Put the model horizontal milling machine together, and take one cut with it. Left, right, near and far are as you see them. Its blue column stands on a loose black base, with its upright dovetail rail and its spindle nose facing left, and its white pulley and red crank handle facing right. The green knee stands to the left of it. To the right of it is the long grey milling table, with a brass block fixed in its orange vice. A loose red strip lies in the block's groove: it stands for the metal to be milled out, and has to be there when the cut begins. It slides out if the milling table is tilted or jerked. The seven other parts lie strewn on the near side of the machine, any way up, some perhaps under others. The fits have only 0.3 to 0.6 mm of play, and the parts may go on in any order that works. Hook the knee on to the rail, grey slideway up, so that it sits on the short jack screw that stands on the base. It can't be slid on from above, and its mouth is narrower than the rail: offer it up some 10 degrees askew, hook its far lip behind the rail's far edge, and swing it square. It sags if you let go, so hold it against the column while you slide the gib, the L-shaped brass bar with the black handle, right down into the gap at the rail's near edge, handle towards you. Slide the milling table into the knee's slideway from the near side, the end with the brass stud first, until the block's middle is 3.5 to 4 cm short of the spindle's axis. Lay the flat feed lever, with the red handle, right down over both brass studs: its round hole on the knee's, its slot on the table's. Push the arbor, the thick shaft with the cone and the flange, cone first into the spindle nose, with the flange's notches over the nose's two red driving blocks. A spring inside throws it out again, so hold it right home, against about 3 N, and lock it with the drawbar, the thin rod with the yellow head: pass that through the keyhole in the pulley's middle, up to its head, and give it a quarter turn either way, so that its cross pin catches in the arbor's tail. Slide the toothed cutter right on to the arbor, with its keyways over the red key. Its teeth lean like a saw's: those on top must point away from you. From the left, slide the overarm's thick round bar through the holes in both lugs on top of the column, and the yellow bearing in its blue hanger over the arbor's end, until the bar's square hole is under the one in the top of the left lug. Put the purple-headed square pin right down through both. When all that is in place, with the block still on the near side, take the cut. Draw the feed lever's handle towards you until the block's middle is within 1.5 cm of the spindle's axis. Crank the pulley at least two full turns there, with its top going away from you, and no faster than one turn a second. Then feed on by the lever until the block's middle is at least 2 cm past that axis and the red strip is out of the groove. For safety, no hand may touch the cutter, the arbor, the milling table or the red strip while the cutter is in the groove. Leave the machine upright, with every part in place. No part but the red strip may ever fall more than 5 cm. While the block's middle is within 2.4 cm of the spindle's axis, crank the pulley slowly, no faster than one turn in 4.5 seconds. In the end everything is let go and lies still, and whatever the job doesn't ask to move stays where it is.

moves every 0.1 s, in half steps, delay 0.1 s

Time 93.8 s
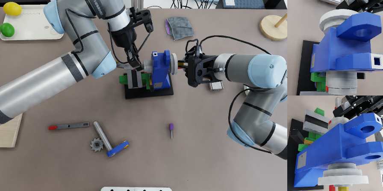C570 R536647336453573549492441581016 L500648331534589470511464407022

R498502498454500497490 L502500500514502501490
R498502498454500497490 L502500500514500501490
R498500498454500497490 L502500500514500501490
R498500498454500495490 L502500500514500501490
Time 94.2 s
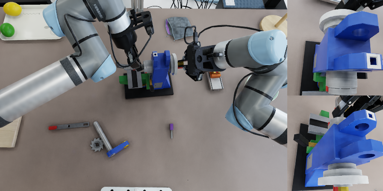C570 R536648336454582534491458590016 L499648331533591475511470405022

R498500498454500495490 L502500500514500501490
R498500498454500495490 L502500500514500501490
R498500498454500495490 L502500500514500501490
R498500498454500497490 L502500500514500501490
